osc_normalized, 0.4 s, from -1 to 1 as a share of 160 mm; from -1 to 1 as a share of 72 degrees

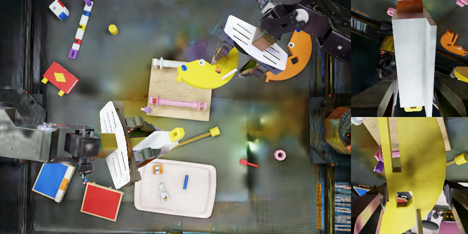R 136 -110 193, -22 43 -88, -44 -85 -31, 55. L -31 27 272, -2 -71 -71, 89 30 -33, 27. Camera -6 -4 846, 4 1 -100, 1 -100 -1

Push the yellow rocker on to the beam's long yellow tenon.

[-0.446, 0.262, 0.434, 0.228, -0.021, 0.262, 0.52, 0.000, 0.000, 0.000, 0.000, 0.000, 0.000, 1.00]
